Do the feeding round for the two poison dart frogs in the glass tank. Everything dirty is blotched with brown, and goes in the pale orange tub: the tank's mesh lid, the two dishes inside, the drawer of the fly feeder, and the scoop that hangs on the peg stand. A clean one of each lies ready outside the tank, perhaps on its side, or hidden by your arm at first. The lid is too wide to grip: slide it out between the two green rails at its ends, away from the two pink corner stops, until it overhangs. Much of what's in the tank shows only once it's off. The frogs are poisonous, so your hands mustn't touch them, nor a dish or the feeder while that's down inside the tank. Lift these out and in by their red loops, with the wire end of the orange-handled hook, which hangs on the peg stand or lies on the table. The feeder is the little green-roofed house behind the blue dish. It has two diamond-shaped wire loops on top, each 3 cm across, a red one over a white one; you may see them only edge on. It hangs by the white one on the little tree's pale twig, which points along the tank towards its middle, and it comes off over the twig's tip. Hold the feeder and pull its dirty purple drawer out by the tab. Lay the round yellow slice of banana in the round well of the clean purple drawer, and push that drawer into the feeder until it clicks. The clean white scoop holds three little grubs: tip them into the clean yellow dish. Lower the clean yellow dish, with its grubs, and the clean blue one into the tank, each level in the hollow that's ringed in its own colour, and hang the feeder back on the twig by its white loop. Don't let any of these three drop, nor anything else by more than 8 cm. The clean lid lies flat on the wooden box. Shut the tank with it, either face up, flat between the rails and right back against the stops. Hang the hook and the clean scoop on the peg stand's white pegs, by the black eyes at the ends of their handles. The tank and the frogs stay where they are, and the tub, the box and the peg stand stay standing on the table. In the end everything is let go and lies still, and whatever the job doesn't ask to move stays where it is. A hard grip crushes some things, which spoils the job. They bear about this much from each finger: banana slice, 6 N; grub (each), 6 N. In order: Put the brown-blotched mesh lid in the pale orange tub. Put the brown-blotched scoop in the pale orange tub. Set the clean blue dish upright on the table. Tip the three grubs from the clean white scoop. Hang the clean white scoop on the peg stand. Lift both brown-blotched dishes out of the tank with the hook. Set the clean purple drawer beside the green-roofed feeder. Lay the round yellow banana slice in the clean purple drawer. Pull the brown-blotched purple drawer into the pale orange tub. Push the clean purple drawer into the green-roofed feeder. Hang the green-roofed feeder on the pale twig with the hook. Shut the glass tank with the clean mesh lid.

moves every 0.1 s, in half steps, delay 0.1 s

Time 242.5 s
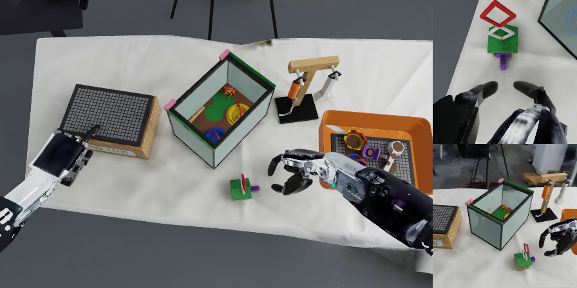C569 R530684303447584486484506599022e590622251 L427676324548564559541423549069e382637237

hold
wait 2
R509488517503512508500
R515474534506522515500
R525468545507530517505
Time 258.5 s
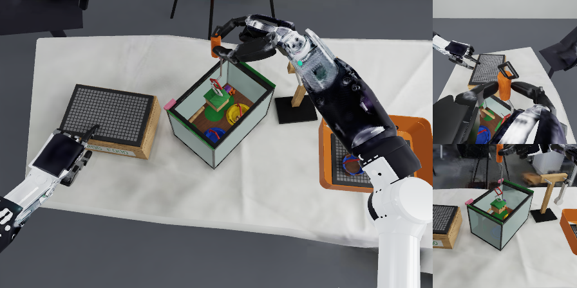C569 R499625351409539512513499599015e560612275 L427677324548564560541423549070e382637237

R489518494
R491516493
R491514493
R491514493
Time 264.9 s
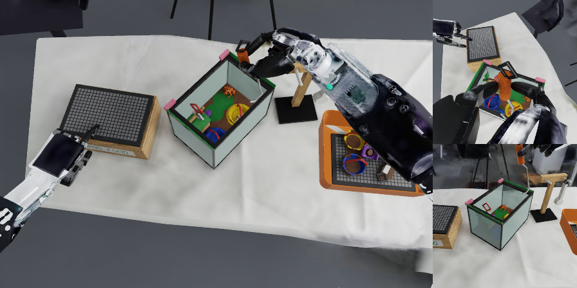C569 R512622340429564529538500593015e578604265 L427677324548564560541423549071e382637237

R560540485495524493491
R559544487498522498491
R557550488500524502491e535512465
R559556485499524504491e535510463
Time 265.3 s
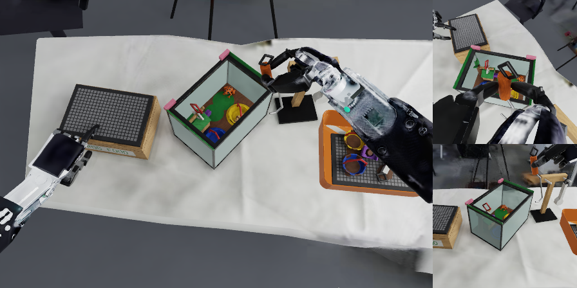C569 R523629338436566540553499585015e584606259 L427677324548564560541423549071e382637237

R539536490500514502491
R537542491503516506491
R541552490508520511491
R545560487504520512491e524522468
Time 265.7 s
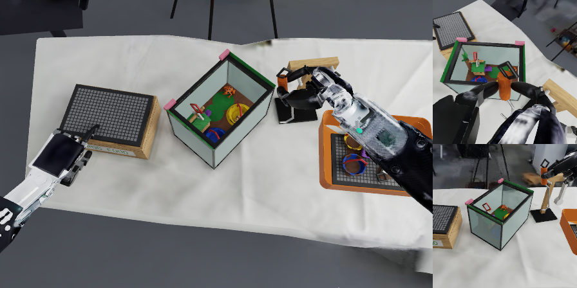C569 R531637336439561551564499577015e589609253 L427677324548564560541423549071e382637237

R540558486508520513491e520522469
R535552489514518512491
R527550488510514513491
R520540497510512511491
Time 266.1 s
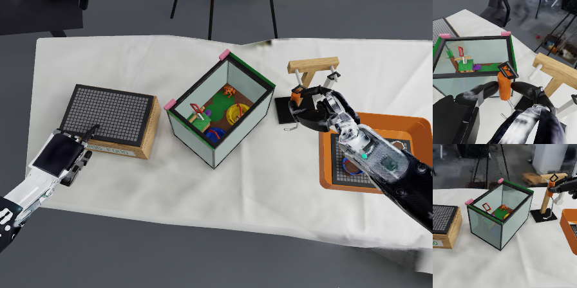C569 R539646334442551563573499568015e593615247 L427677324548564560541423549071e382637237

R514536502510510511491
R508534503510508511491
R506524501505506507491
R501514506
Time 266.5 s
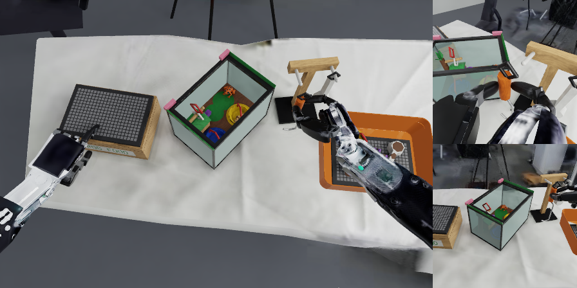C569 R542652335443541571578500563015e594620245 L427677324548564560541423549071e382637237

R498508512
R496506513
R496504511
R496504511
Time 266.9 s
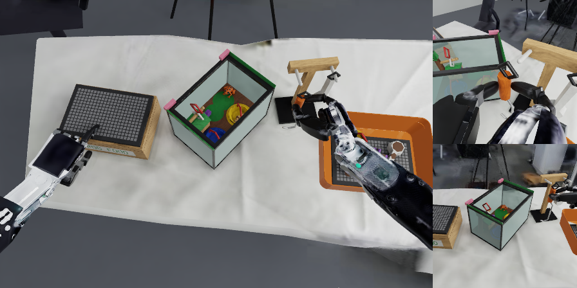C569 R542653337443541571578501562015e593621247 L427677324548564560541423549071e382637237

R496504511
R495504509
R495504505
R496502501
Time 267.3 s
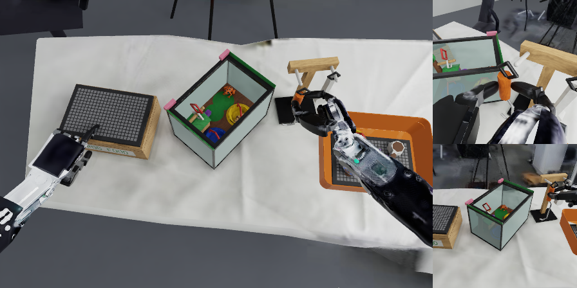C569 R542654339443541572579501562015e592622248 L427677324548564560541423549071e382637237

hold
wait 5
R497502507502502502491
R498504512
R498504514
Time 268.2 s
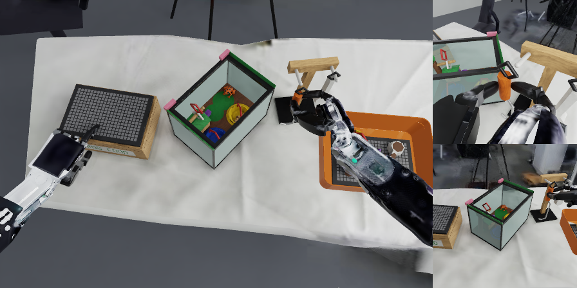C569 R541654339443540572579500562015e591622249 L427677324548564560541423549071e382637237

R498502516
R498502516
R498502516
R498502516
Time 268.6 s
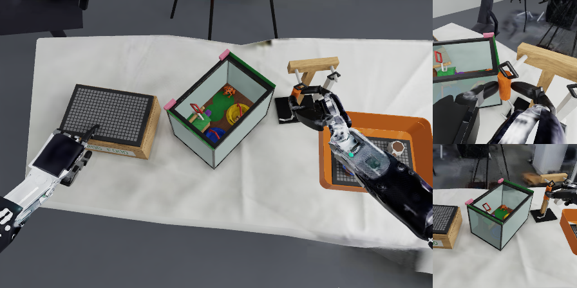C569 R541655343443540572579501562015e590623251 L427677324548564560541423549071e382637237

R498502514
R498502512
R498502512
R497502510
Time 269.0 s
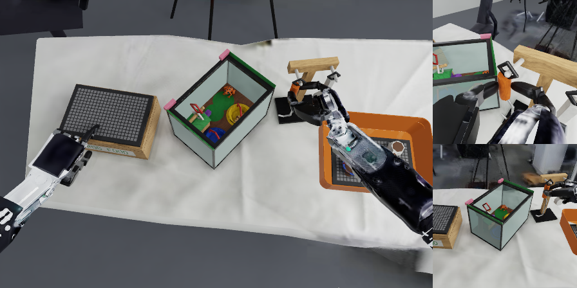C569 R540655345443540572579501562015e588624253 L427677324548564560541423549071e382637237

R499504506
R500506502
R502504500
hold
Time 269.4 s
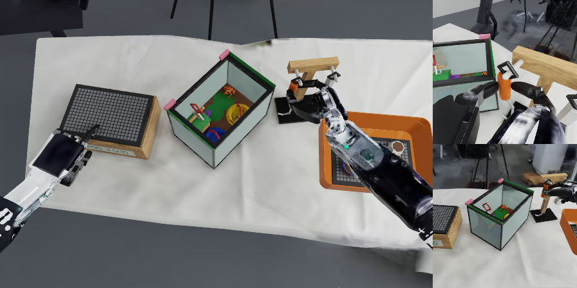C569 R540656346443540572579500562015e587625254 L427677324548564560541423549071e382638237

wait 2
R502502500500500502524 L502512502
R502502500500500502524 L503524504
R502502500498502500515 L503526506
R500500500500500500505 L499516494
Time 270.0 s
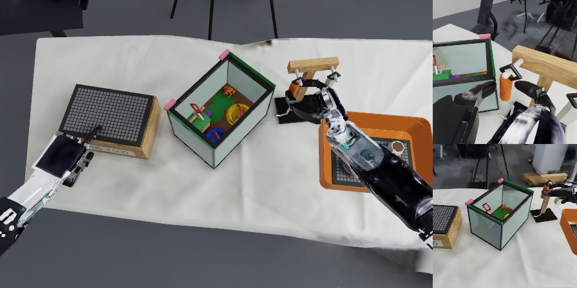C569 R540656346443539572579501562026e587625254 L427679325548564559541423550071e382639237

L497510478
L497510476
R507496493500502500507 L494510475
R514492484500502500507 L494510471
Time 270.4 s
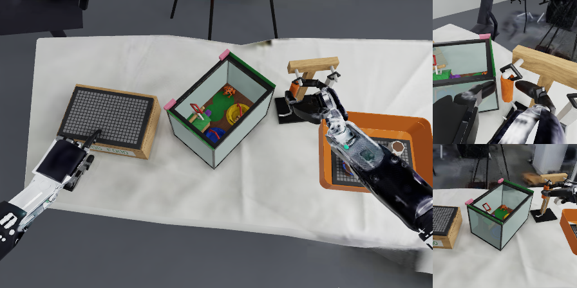C569 R540656346443539572579501562028e588624253 L427680322549563561541422548072e382639235

R519488479500500500505 L493510469
R516492486 L495508477
R512494486 L495508482
R508494483 L496508484
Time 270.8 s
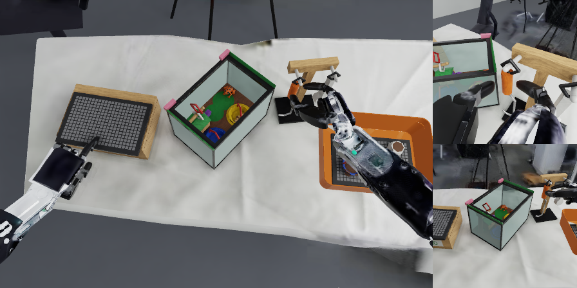C569 R543654343443539572579501562030e590623250 L426680318549563561541422548073e381636233

R509494480 L495508482
R510494482 L496508484
R508494485 L496506486
R506494487 L496506486
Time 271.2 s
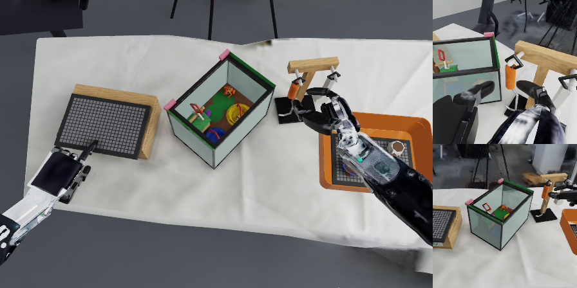C569 R544653339443539572579501562031e592622248 L426680316549563560541422548073e380635231

R506496489 L496506488
R506496489 L499504490
R507496491 L499502492
R507496491 L499502492
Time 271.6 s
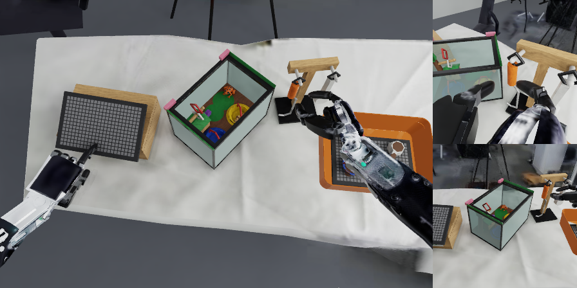C569 R545653337443539572579501562031e593621246 L426681314548564560541423549073e380634230

R505498493 L497500494
R503498493 L497498496
R503498493 L499496496
R503496493 L499494496
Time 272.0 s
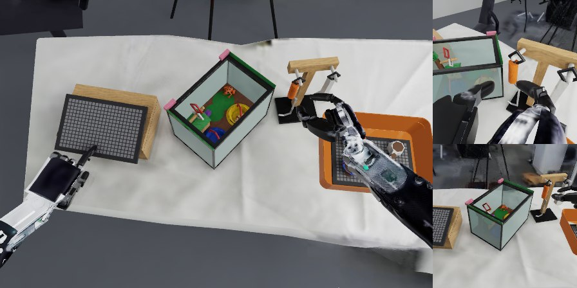C569 R545653335443539572579501562031e594620244 L425681313548564560541423549073e379633230

R503496493 L499494496
R503498492 L499494496
R505498491 L499494496
R505498491 L499494496
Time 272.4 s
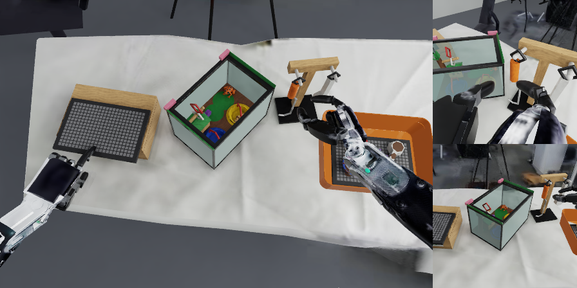C569 R545652334443539572579501562031e595620243 L425680312548564559541423549073e379632229

R503496492 L499494496
R503496492 L499494496
R503498493 L497494496
R504500497 L498496498
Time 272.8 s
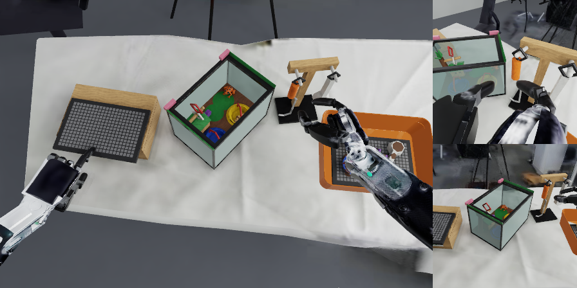C569 R546652332443539572579501562031e596619242 L425679312548564559541423549073e379631229

hold
hold
hold
L499496506509498493491
L496494511520498485491
